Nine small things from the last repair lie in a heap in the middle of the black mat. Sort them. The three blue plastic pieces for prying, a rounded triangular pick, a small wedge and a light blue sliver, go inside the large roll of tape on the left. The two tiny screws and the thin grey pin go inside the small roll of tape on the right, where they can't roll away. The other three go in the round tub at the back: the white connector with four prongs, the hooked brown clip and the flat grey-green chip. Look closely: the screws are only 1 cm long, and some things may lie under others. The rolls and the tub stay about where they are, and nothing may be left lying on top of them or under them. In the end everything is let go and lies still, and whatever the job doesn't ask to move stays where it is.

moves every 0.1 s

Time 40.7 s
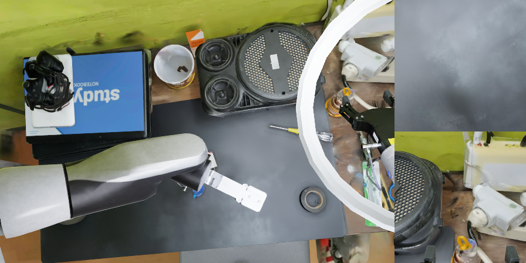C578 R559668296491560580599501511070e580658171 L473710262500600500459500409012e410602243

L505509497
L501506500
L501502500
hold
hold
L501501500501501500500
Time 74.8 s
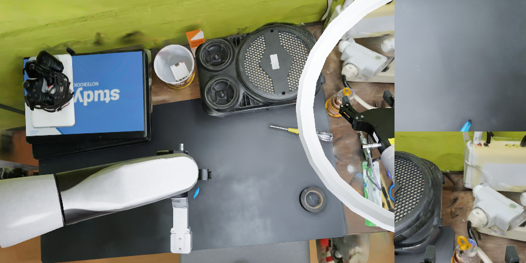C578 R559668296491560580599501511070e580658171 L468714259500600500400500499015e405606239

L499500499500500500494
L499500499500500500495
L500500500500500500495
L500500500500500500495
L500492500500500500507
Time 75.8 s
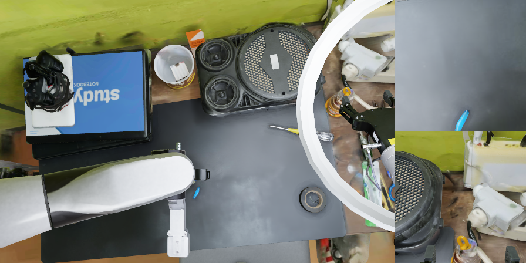C578 R559668296491560580599501511070e580658171 L468707259500600500400500498014e402602239

hold
hold
L499491503
L499483507500499500500
L497473524502495498500
L494467537503493497500
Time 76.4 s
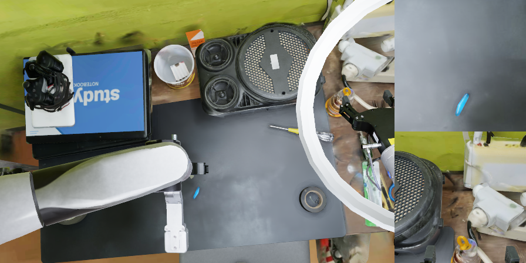C578 R559668296491560580599501511070e580658171 L468702262501600500400501496014e401599238

L491467553504491497500
L492470560505490496500e501482502
L493477564505490496500
L494483565505492496500
L496491566505493495500
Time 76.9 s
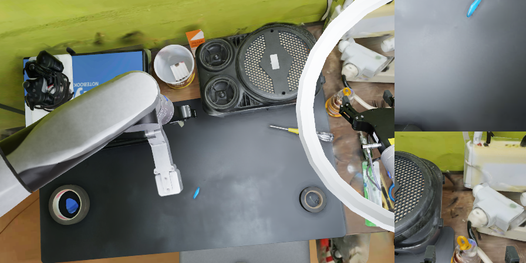C578 R559668296491560580599501511070e580658171 L463688295508599509403510480014e403593241

L497497567506493495500
L497501565505493496500
L498503563504494496500
L499512553504495496500e535521511
L499522540503496497500e537526508
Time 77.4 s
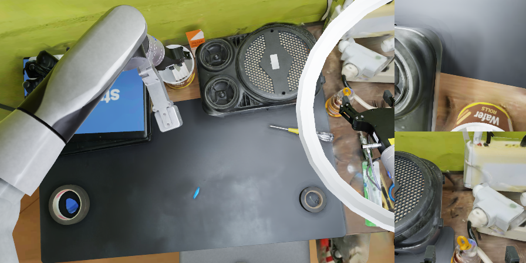C578 R559668296491560580599501511070e580658171 L460690326514597519406519471014e418599247

L501529519501497498500
L501528507
L501526501
L500524499
L501520499
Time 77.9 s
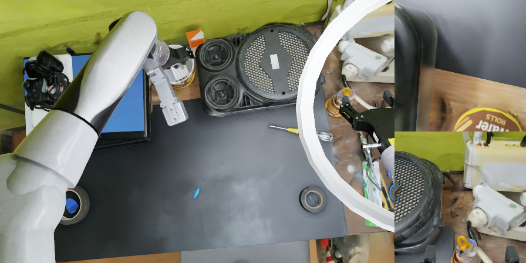C578 R559668296491560580599501511070e580658171 L461703330515597520407521470014e428608248

L500517499
L500510499500500500514
L500504498500500500510
L500501500500500500506
hold
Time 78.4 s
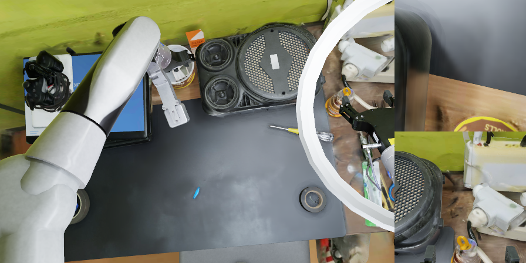C578 R559668296491560580599501511070e580658171 L461706330515597520407521469023e430610248

hold
hold
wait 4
L500492499
L500484499
L499465501
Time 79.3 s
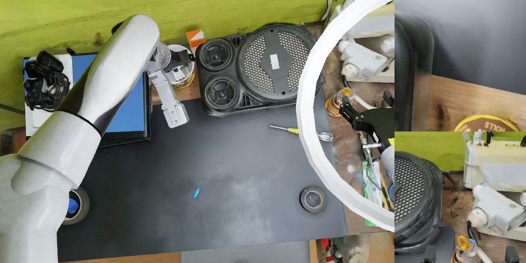C578 R559668296491560580599501511070e580658171 L461702329515597519407520470023e427607248

L499453501
L500456483500504502500
L501466462499508504500
L502482445497511505495
L501493439496512505495
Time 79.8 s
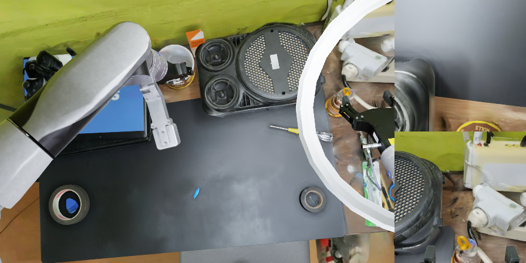C578 R559668296491560580599501511070e580658171 L462687312511598515403513480021e410597244

L503500435496514505500e470499484
L503501436496514505500e475501485
L508509436496515505500
L509516438496516505500
L513526441496517504500
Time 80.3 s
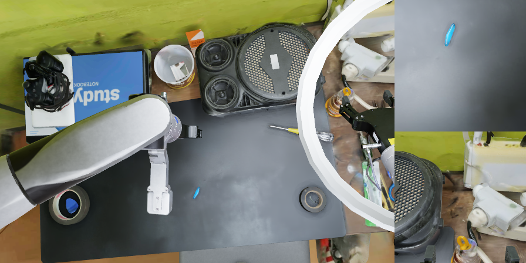C578 R559668296491560580599501511070e580658171 L466692280504600506400503507019e401598239

L515532445496518504500
L518533451496517503500
L518531459496516502500
L512522472497511501500
L508514482498506501500
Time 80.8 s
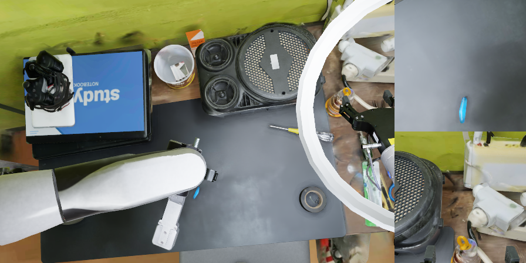C578 R559668296491560580599501511070e580658171 L473706261500600500405500532019e406604241

L504506492e506499504
L502502497e503496503
L500498502
hold
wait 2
L498500495
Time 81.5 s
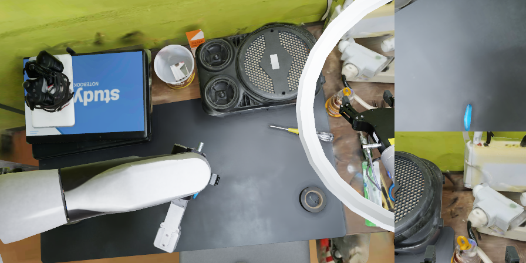C578 R559668296491560580599501511070e580658171 L474707259500600500406500533019e407604241

L495501488500501500500
L490503477500502500500
L487505469500502500500
L489513475
L494519485
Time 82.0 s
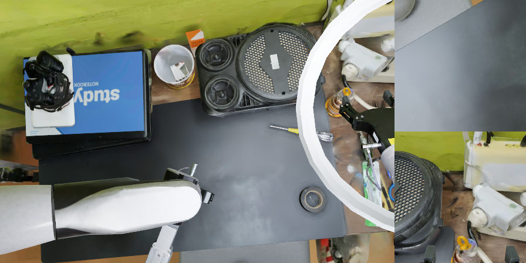C578 R559668296491560580599501511070e580658171 L471709250500600500407500536019e403605238

L497516493
L499511497
L500507500500500500495
L500505499500501500495
L500502499500500500494
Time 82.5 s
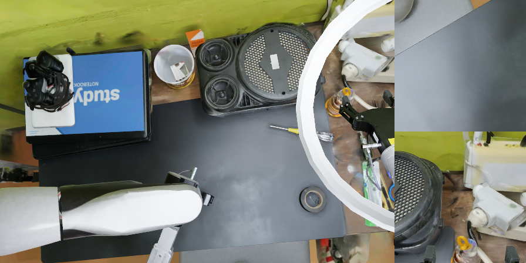C578 R559668296491560580599501511070e580658171 L470715248500600500407500536016e403608238

L500501499500500500494
L500501499500500500495
L500501500500500500495
L500501500500500500495
L500500500500500500495
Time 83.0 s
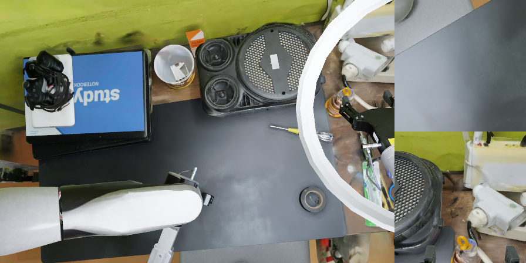C578 R559668296491560580599501511070e580658171 L470715248500600500407500536005e403608238

hold
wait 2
L500492499500500500507
L500484499
L500481502
L500482502
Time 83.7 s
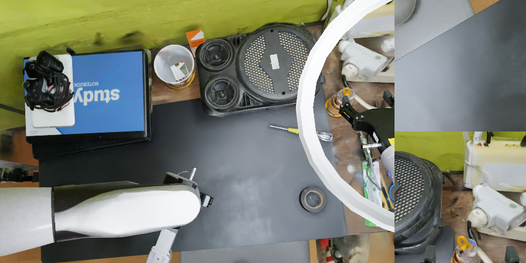C578 R559668296491560580599501511070e580658171 L470710248500600500407500536005e402606238

L500489501
L500495501
hold
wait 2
L495493501
L490487500500498500500
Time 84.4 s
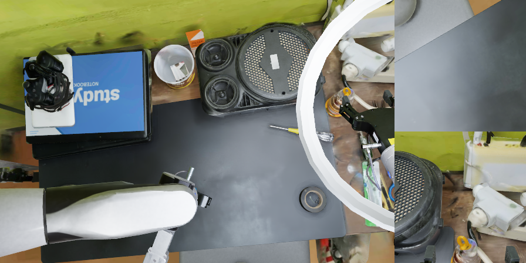C578 R559668296491560580599501511070e580658171 L469707248500600500407500536005e401604237

L469488500500495500500
L452492500500493500500
L438496499500490501500
L435497498500489500500
L432498497500489500500
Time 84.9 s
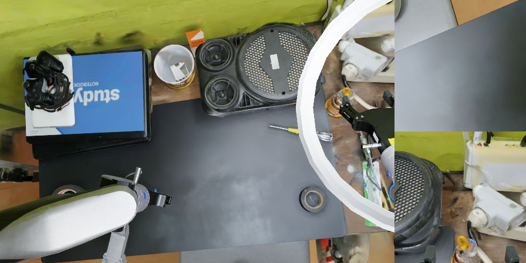C578 R559668296491560580599501511070e580658171 L443702247500600500403500522005e382596219

L432498497500489500500
L433498497500489500500
L432497498500489501500
L431497498500488501500
L431498498500488500500
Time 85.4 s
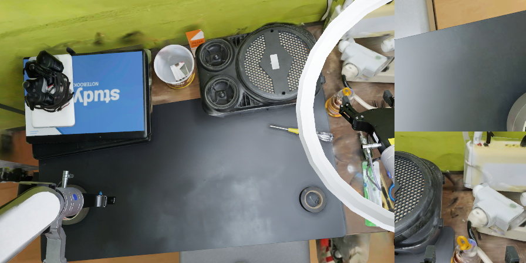C578 R559668296491560580599501511070e580658171 L412701245500600500400500507005e371591195

L434501498500489501500
L438504498500490501500
L460514499500493500500
L478523499500496501500
L493523498
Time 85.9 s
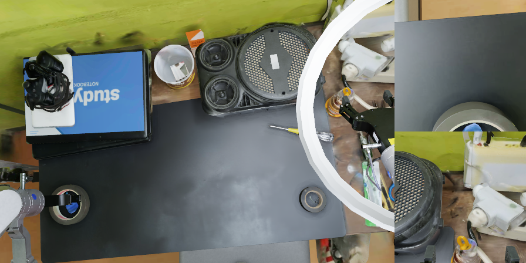C578 R559668296491560580599501511070e580658171 L388706244500600500400500493005e370590187

L498519498
L499510498500500500514
L499504498500500500509
L499501499500500500505
hold
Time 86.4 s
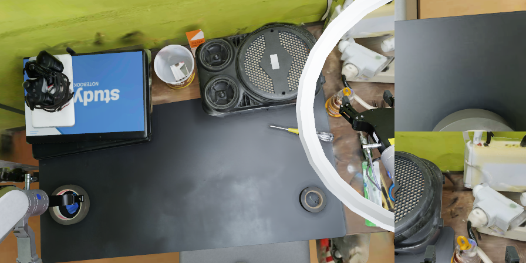C578 R559668296491560580599501511070e580658171 L388710244500600500400500493014e370591189

hold
hold
hold
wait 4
L500492500
L500483500
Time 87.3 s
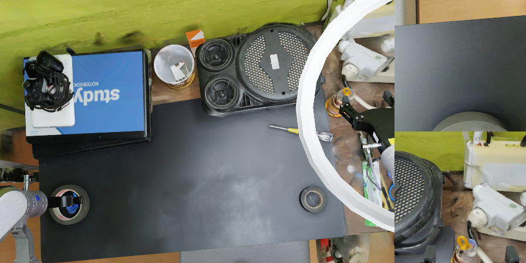C578 R559668296491560580599501511070e580658171 L388709243500600499400500493014e370591188

L501466506501500500540
L500455511501500500540
L499454523502499499540
L497459530502500499527
L497471525502500500515
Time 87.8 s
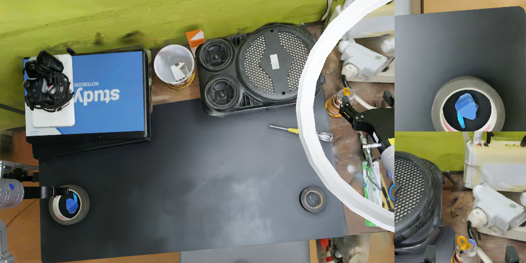C578 R559668296491560580599501511070e580658171 L386690250500600499400500493066e369589183

L499482518501500501506
L500492508
L500496505
L500498502
L500499502
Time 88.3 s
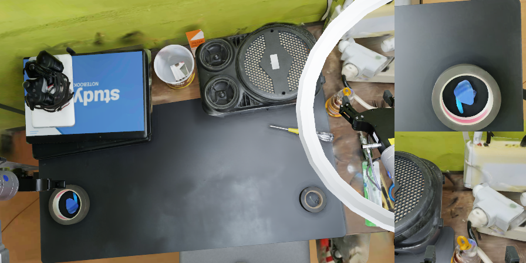C578 R559668296491560580599501511070e580658171 L386687252500600499400500493069e369589184

L500499502
L501499502
L501499502
L501499502
L501499501
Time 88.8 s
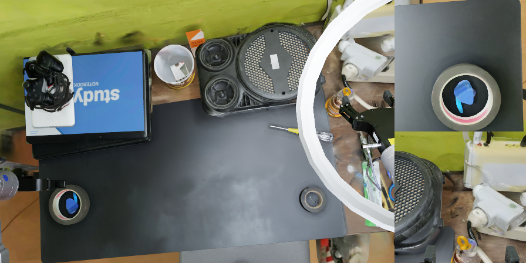C578 R559668296491560580599501511070e580658171 L386687253500600499400500493069e369589185

hold
L500499502
L501499502
L501499501
L501499501
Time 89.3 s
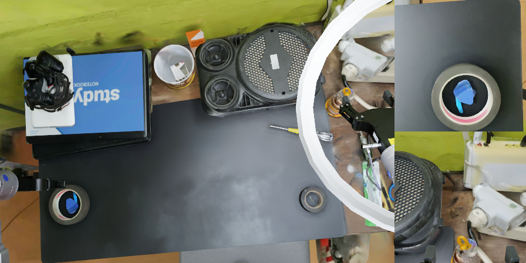C578 R559668296491560580599501511070e580658171 L386687253500600499400500493069e369589185

L501499501
L501499502
L501499502
hold
hold
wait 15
done
